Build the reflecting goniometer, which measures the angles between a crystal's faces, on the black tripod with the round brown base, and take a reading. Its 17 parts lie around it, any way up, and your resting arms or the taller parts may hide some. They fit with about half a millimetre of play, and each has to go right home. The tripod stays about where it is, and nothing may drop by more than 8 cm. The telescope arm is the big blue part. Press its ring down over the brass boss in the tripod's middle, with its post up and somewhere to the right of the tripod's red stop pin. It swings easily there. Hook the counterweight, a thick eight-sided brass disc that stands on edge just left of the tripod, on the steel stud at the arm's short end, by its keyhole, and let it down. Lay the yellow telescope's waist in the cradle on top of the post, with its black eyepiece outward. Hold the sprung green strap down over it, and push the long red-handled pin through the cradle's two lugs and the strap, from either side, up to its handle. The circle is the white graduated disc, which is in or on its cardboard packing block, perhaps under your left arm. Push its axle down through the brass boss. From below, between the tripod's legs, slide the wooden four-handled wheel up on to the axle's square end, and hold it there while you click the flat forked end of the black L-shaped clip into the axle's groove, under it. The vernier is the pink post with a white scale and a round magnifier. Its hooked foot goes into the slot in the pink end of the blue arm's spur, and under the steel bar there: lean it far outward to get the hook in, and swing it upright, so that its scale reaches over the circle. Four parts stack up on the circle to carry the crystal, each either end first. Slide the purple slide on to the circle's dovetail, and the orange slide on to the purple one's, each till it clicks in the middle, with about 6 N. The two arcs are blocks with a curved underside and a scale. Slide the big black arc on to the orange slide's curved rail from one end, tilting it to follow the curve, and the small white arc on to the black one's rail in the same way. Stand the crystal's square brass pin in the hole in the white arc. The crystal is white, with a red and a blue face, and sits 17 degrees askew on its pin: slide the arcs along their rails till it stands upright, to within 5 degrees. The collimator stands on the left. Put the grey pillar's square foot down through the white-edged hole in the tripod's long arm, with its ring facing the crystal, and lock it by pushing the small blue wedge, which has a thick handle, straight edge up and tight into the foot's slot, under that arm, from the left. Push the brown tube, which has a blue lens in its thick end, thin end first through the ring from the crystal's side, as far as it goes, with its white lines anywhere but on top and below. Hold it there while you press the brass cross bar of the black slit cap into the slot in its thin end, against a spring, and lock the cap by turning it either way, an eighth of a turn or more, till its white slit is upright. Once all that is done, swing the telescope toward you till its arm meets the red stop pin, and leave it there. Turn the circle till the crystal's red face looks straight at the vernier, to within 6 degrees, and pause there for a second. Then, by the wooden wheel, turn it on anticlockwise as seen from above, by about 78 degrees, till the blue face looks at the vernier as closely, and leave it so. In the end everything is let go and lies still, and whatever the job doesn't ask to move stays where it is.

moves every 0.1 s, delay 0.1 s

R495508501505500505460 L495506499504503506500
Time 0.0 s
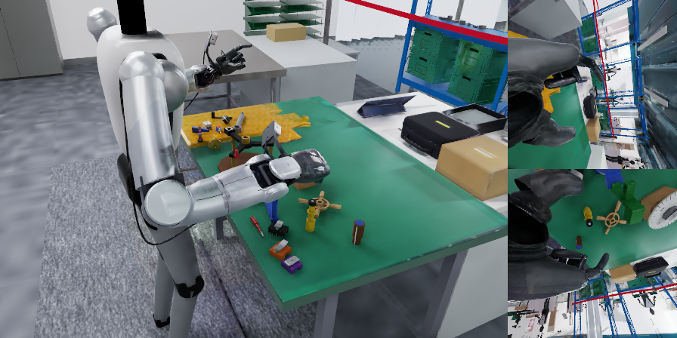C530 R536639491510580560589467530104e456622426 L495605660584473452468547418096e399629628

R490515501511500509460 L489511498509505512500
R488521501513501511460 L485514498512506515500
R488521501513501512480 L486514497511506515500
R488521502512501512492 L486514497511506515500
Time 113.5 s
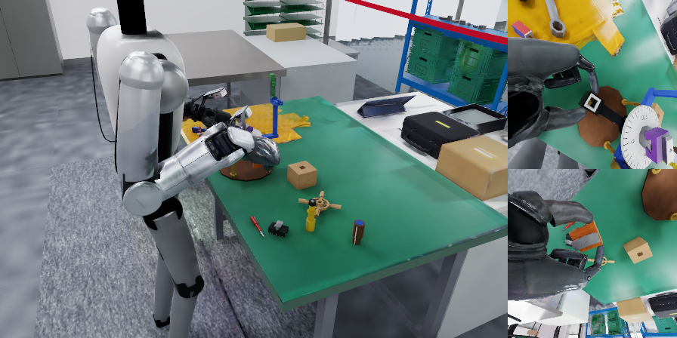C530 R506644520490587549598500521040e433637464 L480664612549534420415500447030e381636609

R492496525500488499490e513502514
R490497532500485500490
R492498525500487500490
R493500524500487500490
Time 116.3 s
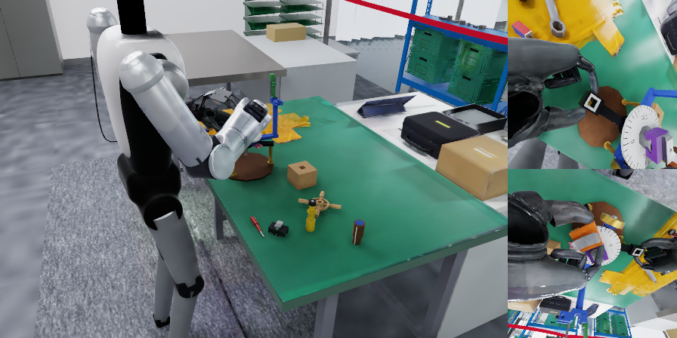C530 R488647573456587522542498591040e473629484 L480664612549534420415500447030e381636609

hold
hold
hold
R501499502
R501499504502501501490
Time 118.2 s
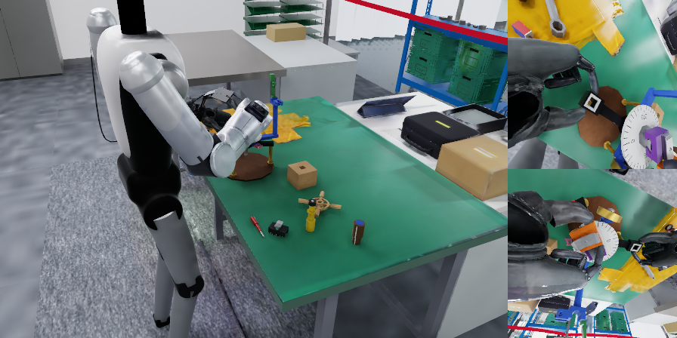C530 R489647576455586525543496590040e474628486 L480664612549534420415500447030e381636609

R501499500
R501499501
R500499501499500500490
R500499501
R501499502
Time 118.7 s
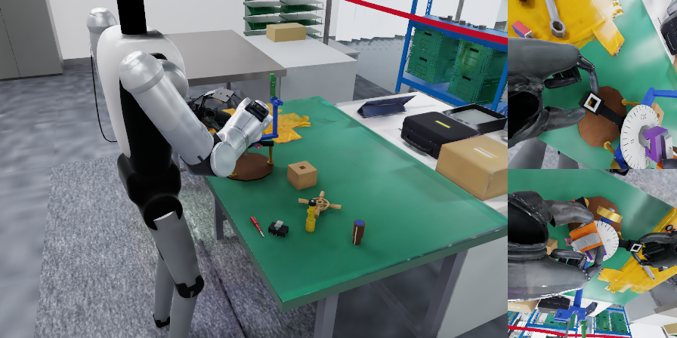C530 R489647576455586525543497590040e474628486 L480664612549534420415500447030e381636609

R501499502
R501499502499500501490
R502499502
R502499503e506497500
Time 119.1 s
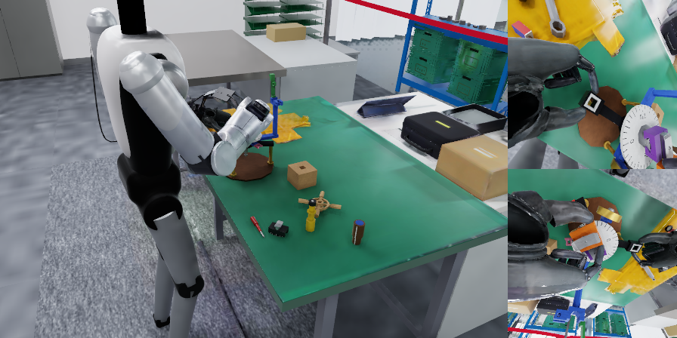C530 R489647576454586524542498591040e474628487 L480664612549534420415500447030e381636609

R501499503
R501499502
R501499502
R501499501
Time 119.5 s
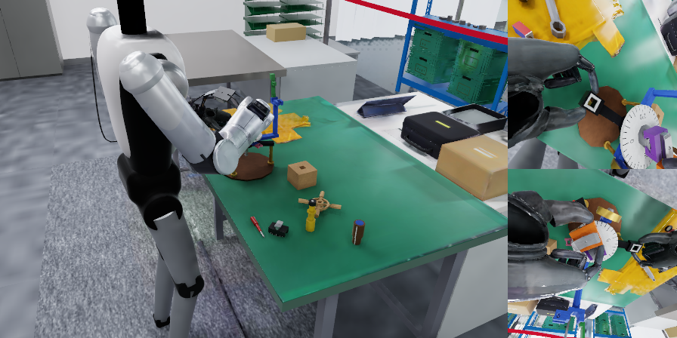C530 R489647577454586523542498591039e476627487 L480664612550535420415500447030e381636609

hold
R501499501
R501499501
R501499501
R501499501
R501499501
R501499501
R501499501
R501499501
R501499499501499498490
R500499497500498497490
R500499497
R500499498
hold
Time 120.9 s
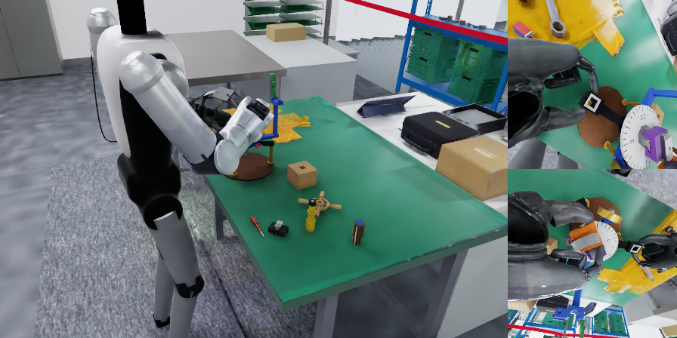C530 R489647576455586523541497591039e476627486 L480664612550535420415500447030e381636609

R501500500
hold
R502501501
hold
R501499501
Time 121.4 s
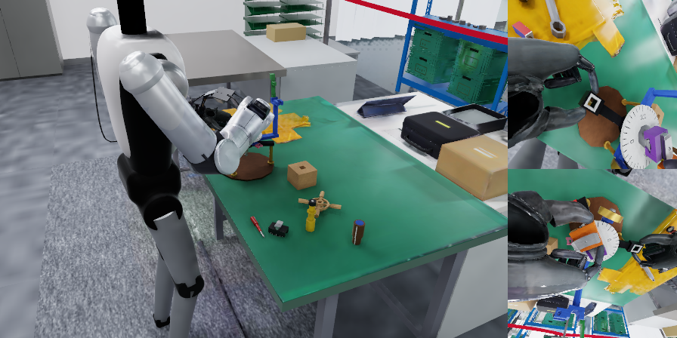C530 R490647576455587522541497591039e476627486 L480664612550535420415500447030e381636609

R500499502
R500500502499500501490
R501500501
R501499501
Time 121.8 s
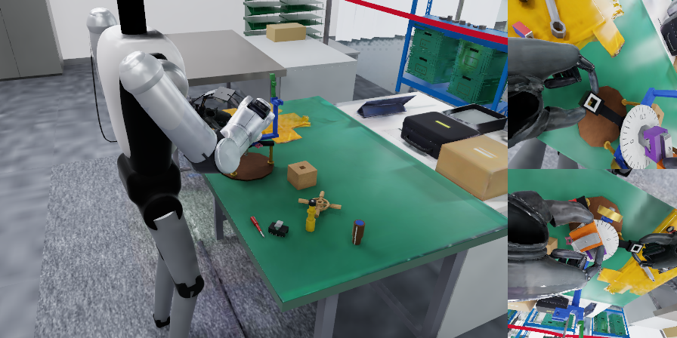C530 R489647577455586522541498591039e477626487 L480664612550535420415500447030e381636609

R501499502
R500500502
R501500502
hold
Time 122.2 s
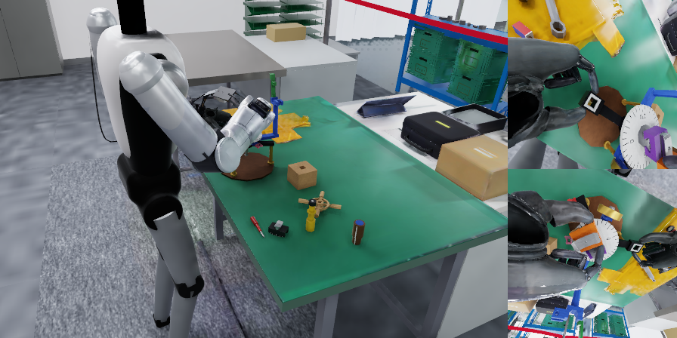C530 R490647577455586522541499591039e477626487 L480664612550535420415500447030e381636609

hold
hold
hold
R500499502498500500490
R500499503
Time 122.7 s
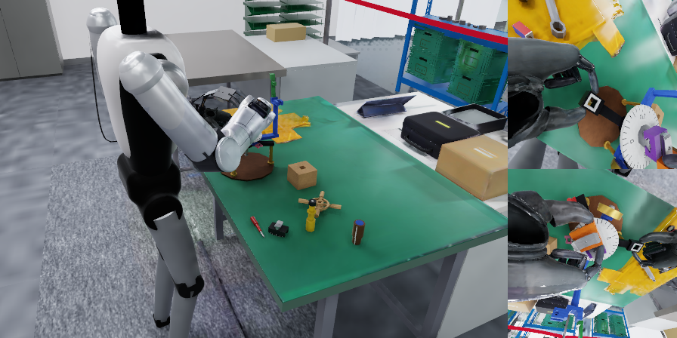C530 R490647578455587521541499591039e477626488 L480664612550535420415500447030e381636609

R501499504
R502500505
R502500505
R502500505
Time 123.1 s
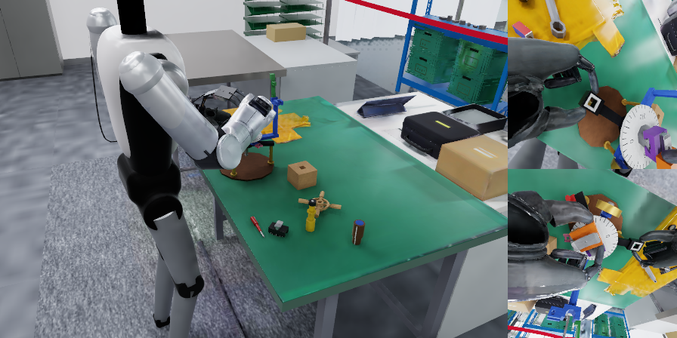C530 R491647579455587520541500591039e478625490 L480664612550535420415500447030e381636609

R502499505
R502499506
R502499506
R502499506
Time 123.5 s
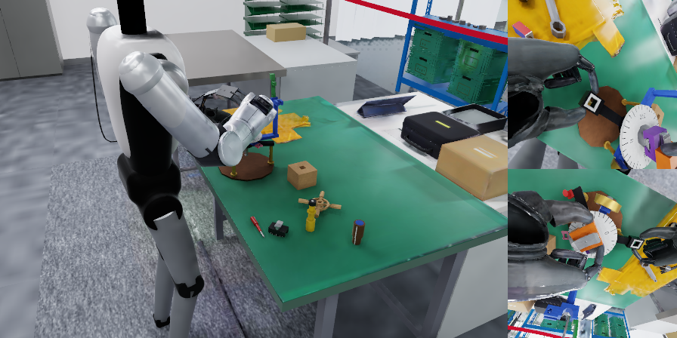C530 R491647581455587520541500591039e479624491 L480664612550535420415500447030e381636609

R502499506
R502499506502500499490e507495501
R502499506e507495500
R503499504
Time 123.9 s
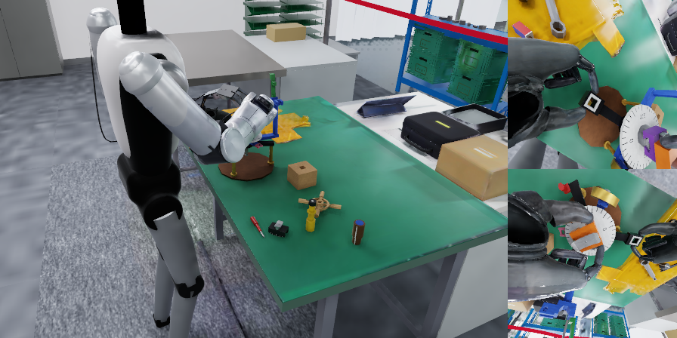C530 R492647584455587521541499591039e480622493 L480664612550535420415500447030e381636609

R502499504
R502499504
R502499504
R501499503
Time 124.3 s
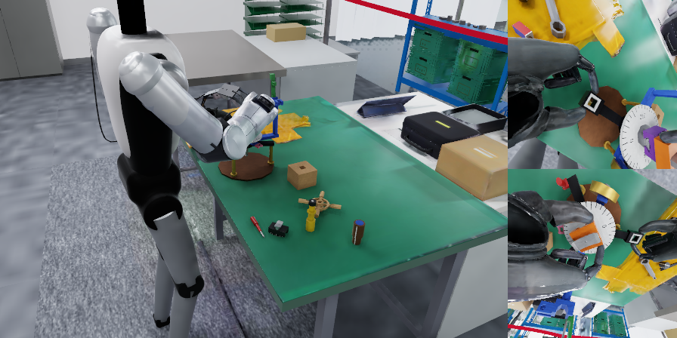C530 R493647585455587521541499591039e481621494 L480664612550535420415500447030e381636609

R500499502
hold
hold
R500499500502500499490
R501499500
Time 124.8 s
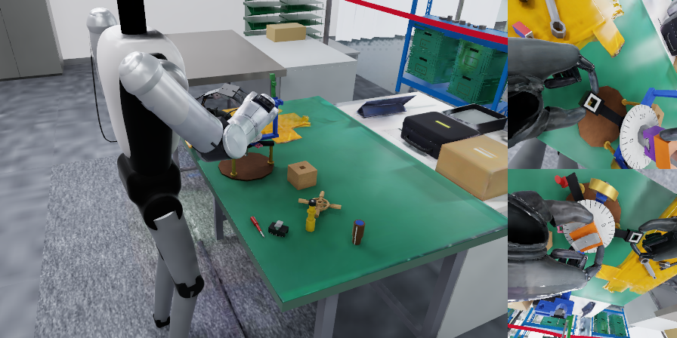C530 R493647586456587522541498591039e481621494 L480664612550535420415500447030e381636609

hold
hold
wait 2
R500499501501505500490
R501499501501510500490
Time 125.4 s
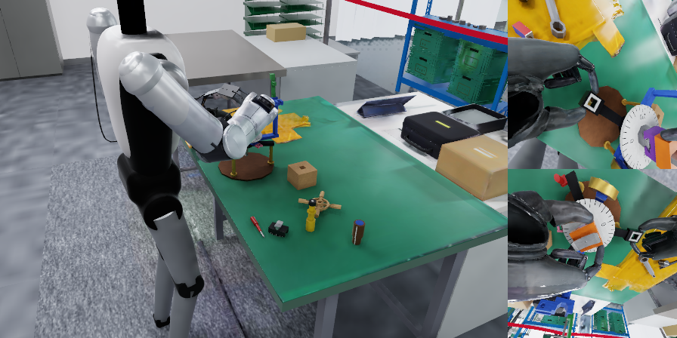C530 R493647585456587523542497591039e480621494 L480664612550535420415500447030e381636609

R499500501501511500490
R499500502500511500490
R499500501500507501490
hold
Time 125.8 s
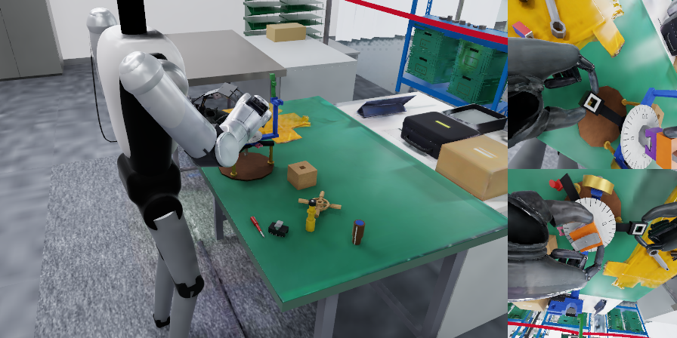C530 R494647586461587530555496584039e476625492 L480664612550535420415500447030e381636609

hold
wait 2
R499500500500500500514 L500500499500500500520
R499500500500500500514 L500500499500500500520
R500500500500500500514 L500500499500501500516
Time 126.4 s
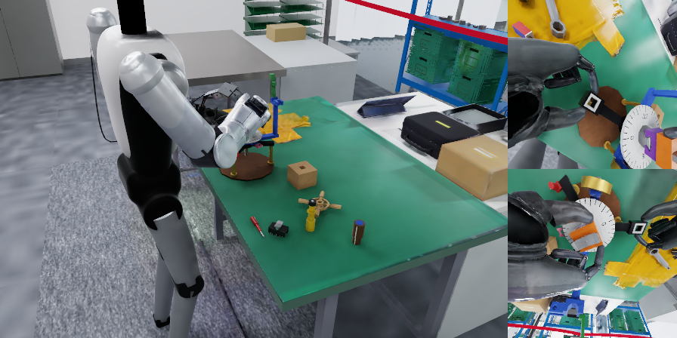C530 R494647586461587531556496583041e475625492 L480664611549534420415500447035e381636609

R500501500500500500505 L500500502
L500500504
L499501504
L499501504
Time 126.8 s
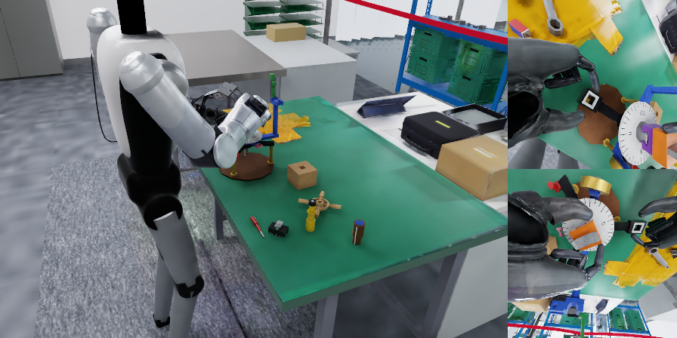C530 R494647586461587531556496583046e475625492 L480664610548534419414500448041e381636609

L499501504
L499501504
L499501504
L499501503
L500501503
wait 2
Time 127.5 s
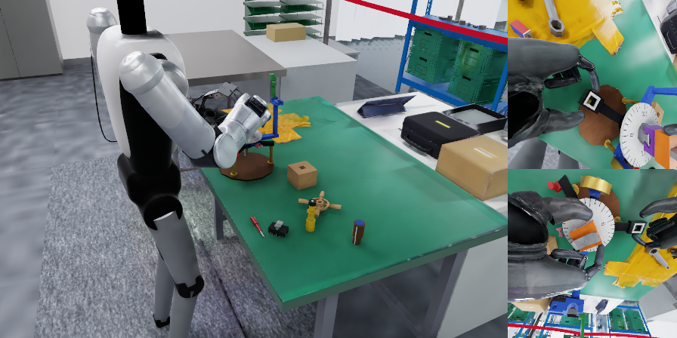C530 R494647586461587531556496583046e475626492 L480664611549534420414500448041e381636609

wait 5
R500496500 L497498503
R501493500 L495497506
R501491500 L495497507
R501492501 L496497505
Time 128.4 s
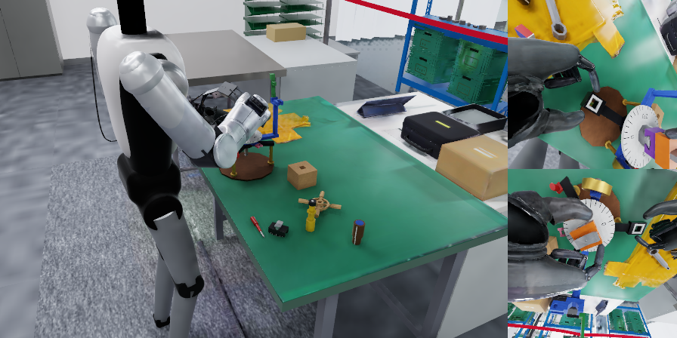C530 R493646586460587530556497583046e475625492 L479664613549535420415500448041e380636610

R501493501 L497497504
R501493501 L497498503
R501493501e507497498 L497498504
R501493501e508497497 L496498503
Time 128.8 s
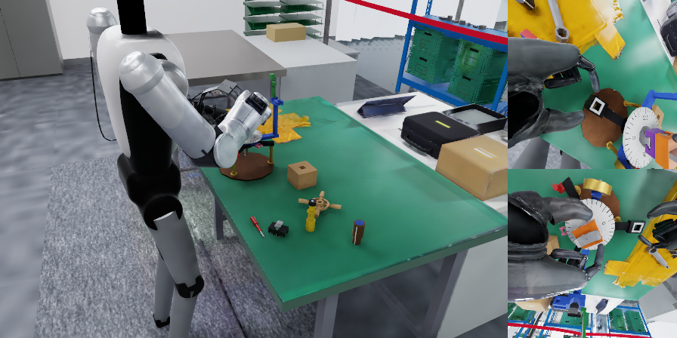C530 R493644586460587530556497583046e475625492 L478663615549535420415500448041e379636611

R502495500 L497498503
R501496500 L498499501
R500498500
R501498500
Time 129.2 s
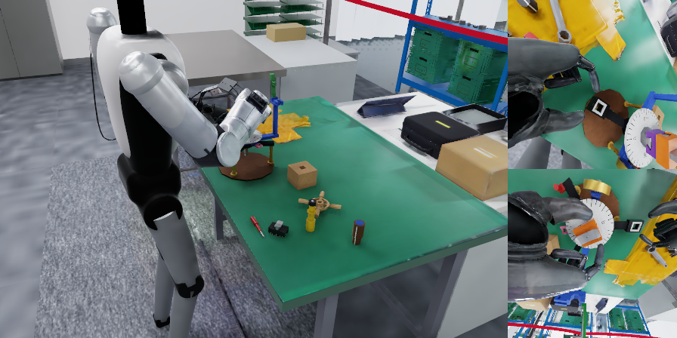C530 R494643586460587530556496583046e477625492 L477662616549535420415500448041e379636612

hold
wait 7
R502487498500500499488 L494498513501497501490
R504475496499500499488 L487496527501495502490
R505471496500499499494 L485496531501495502500
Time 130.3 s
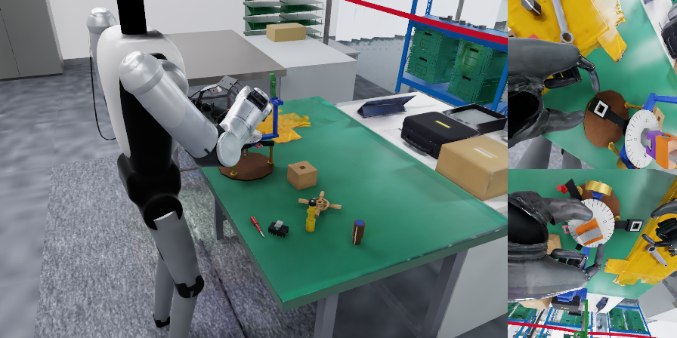C530 R494639585461587530556497583041e478624491 L475662619550535421416499446038e378636612

R510488488499498496500 L488501531503493504500
R516504478497497492500 L489506532504490505500
R519513473495498491500 L490507533504489505500
R519516473495498491500 L490507533504489506500
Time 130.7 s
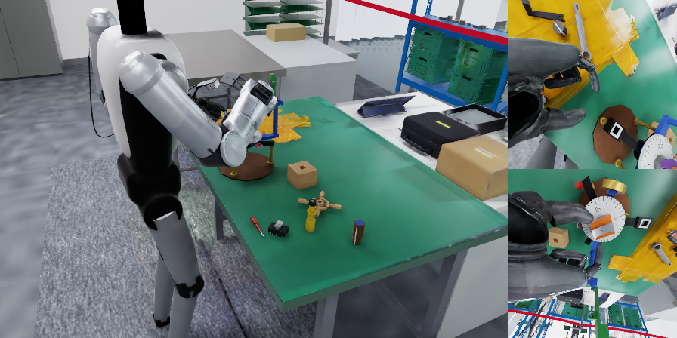C530 R499636579466590526553495585037e481623488 L471662632557541429423497437035e374635615

R518518473495497491500 L490507534504489506500
R518519473495497491500 L490507533504489506500
R518518474495497491500 L490508533504488506500
R518519473495497491500 L490508533504488506500
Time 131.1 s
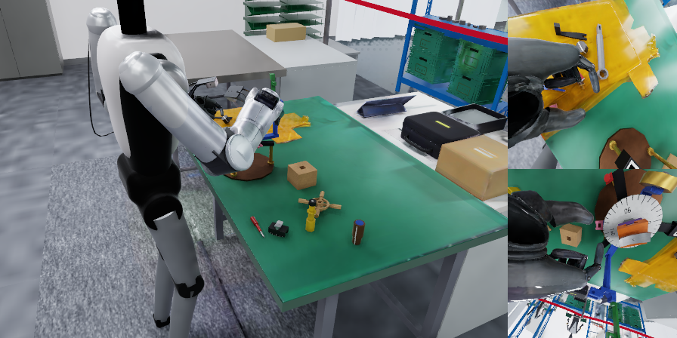C530 R506643568477596519549495587037e486622478 L467665646564550441434495425035e372635616

R518518473495497491500 L490508533503489506500
R518519473495497491500 L490507533504489506500
R518519473495497491500 L491507534504489506500
R518519473495497491500 L491507533504489505500
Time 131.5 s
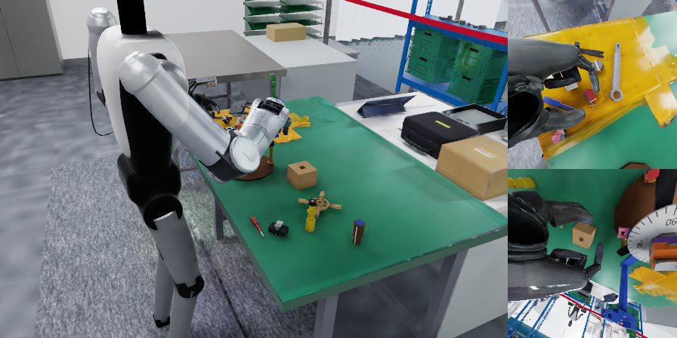C530 R513650558489599512544494590037e490620469 L463668659567558454447494415035e372634618

R518519473495497491500 L491507534504488505500
R518520472494497491500 L490507534504488506500
R518520472494498492500 L491506533504489506500
R518519473495498492500 L491506534504489506500
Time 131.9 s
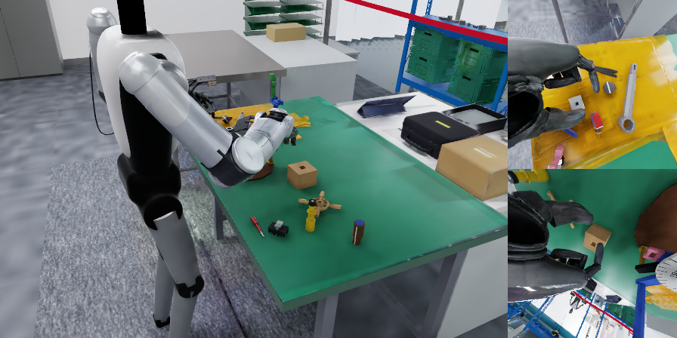C530 R521658546503600504539495592037e492617461 L458671674569566470464495407035e375634620

R518519473495497491500 L491507534503489506500
R517520472495497491500 L491506534503489505500
R517520472495497492500 L491506534504489505500
R517520472494497492500 L491506534504488506500
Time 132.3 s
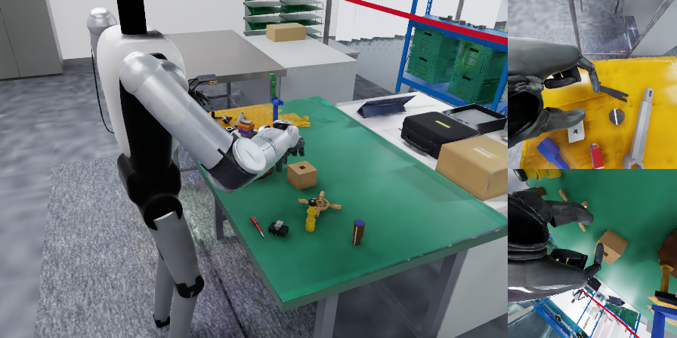C530 R528664537515599499535496594037e492615455 L455674686567572482478497403035e378633624

R515518474495497493500 L492505531504489506500
R510512484497498496500 L496503520502494503500
R508511486497499496500 L499501508
R507510487497499496500
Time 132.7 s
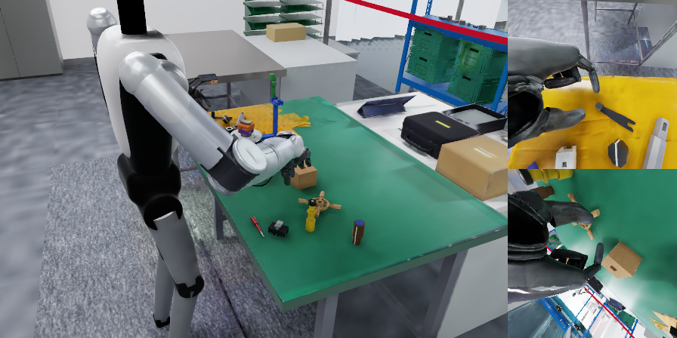C530 R533670528524597494532498595037e493614451 L452676696564577493489499401035e381632627

R507510486497499496500
R506508489498499497500 Le505502495
R504508491498499498500 Le506502495
R503507493 L502500499
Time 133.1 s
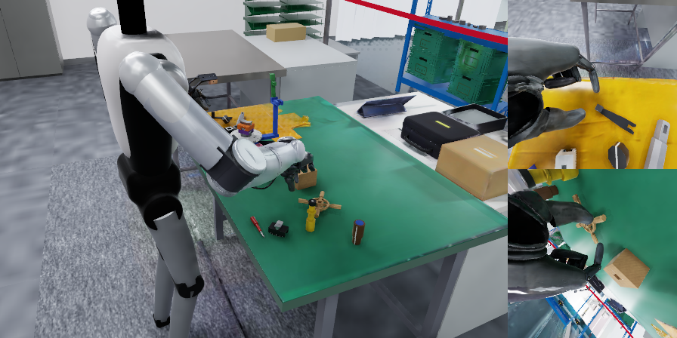C530 R536673524529595491531499595037e493614450 L452676696564577493489500401035e382632627

R502505494499499499500
R502504494
R502505495499499499500
R502505495
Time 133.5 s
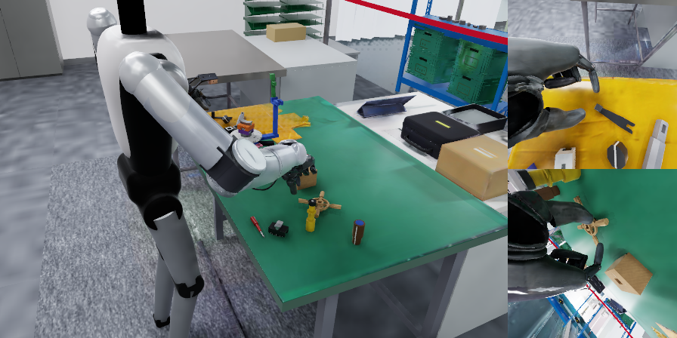C530 R537674522531595491530499595037e493613449 L452675696564577493490500401035e383632626

R501505495499499499500
R501504496
R500503498 Le504502495
R499502499 Le504502495
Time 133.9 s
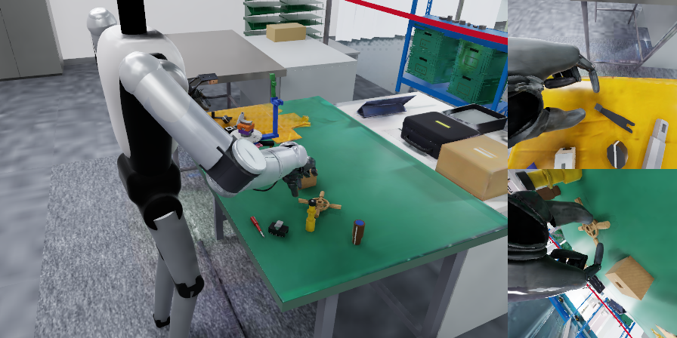C530 R538675521532594490529500596037e492613449 L452676696564577493489500401035e383632626

hold
hold
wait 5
R502508499500500500490
R504514499500500500490
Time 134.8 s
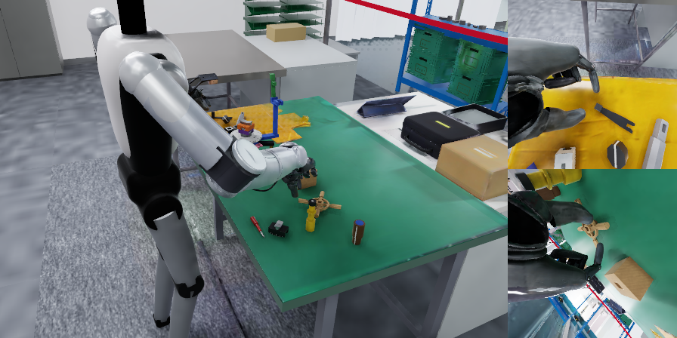C530 R538676520532594490529500596034e492613449 L452676696564577493490500401035e384633625

R502512500
R502509501
R503509501
R503509500
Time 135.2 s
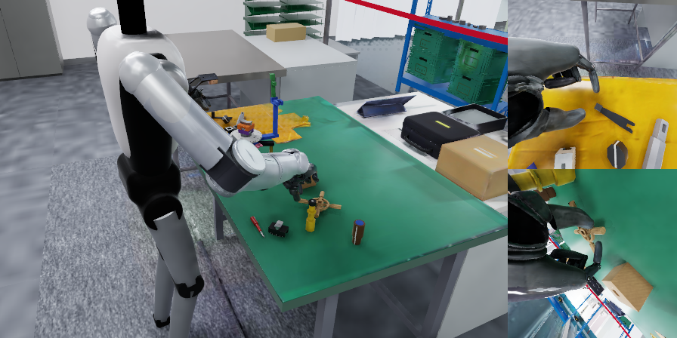C530 R540681520532594490529500596026e492615452 L452676696564577493490500401035e384633625

R502507501
R502505501
R501504502
R502504501
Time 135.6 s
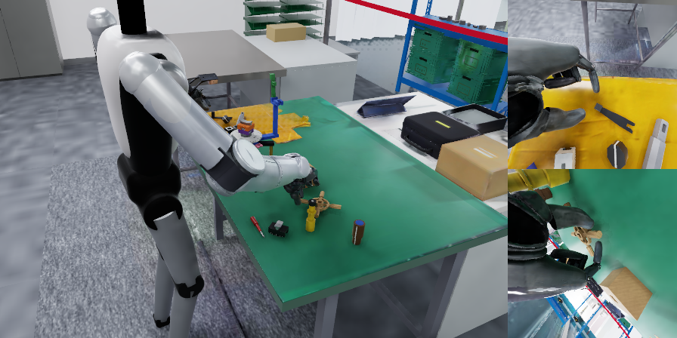C530 R540684519532594490529500596026e492615454 L452676696564577493490500401035e384633625

R501504501
R502504501
R501502501
hold
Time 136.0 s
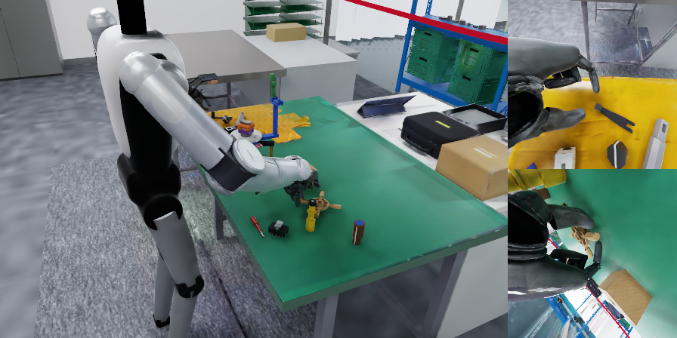C530 R541686519532594490529500596026e492616455 L452676696564577493490500401035e384633625

hold
hold
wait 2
R500499501500499500476
R500500501500499500476
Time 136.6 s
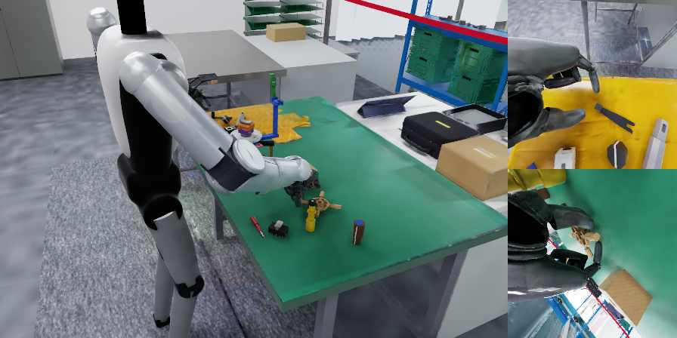C530 R541685520532594490529500596012e492616455 L452676696564577493490500401035e384633625

R500500501500500500492
R500500500500501500492
R500500500500500500492
hold
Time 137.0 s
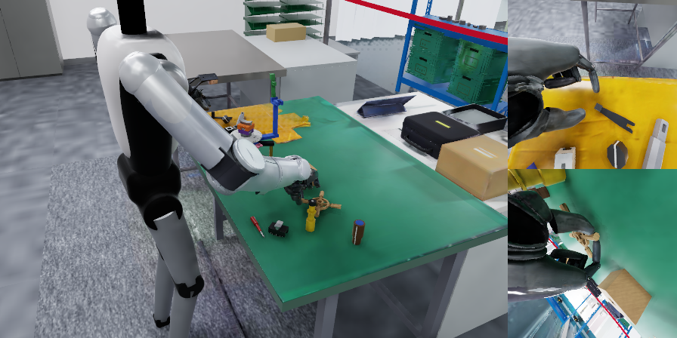C530 R541685520532594490528500596012e492616455 L452676696564577493490500401035e384633625

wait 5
R498487501
R495474503
R482467510500497499493
R469467517500494499493
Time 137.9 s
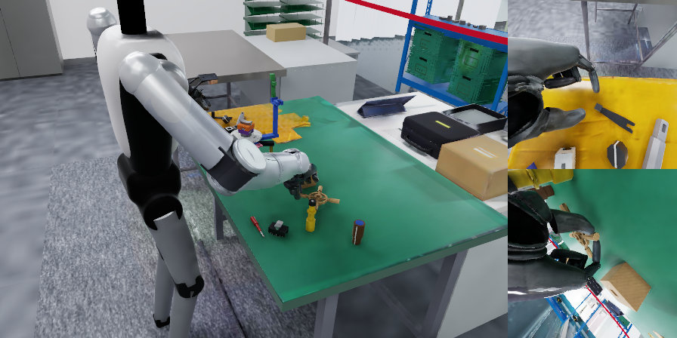C530 R538677522532594490527501596012e492614452 L452676696564577493490500401035e384633625

R464478519501493500493
R467488516501494500493
R469493514500495500493
R471503515500495500493
